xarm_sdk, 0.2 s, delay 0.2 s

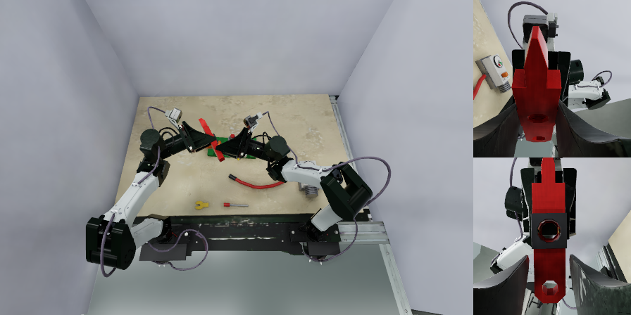R 238 66 309, 24 94 24, 38 14 -92, 44. L 262 93 322, 45 -89 6, -38 -13 91, 36. Camera -163 8 966, 48 0 -88, -1 -100 -1
right.set_servo_cartesian([237.6, 66.2, 309.3, -75.1, -18.7, -19.2])
right.set_gripper_position(422)
left.set_servo_cartesian([262.2, 93.0, 321.8, 86.5, -23.6, 27.9])
left.set_gripper_position(347)

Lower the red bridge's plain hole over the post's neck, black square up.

right.set_servo_cartesian([238.2, 71.5, 309.4, -75.2, -18.8, -19.1])
right.set_gripper_position(427)
left.set_servo_cartesian([262.2, 93.0, 321.9, 86.5, -23.6, 27.9])
left.set_gripper_position(220)
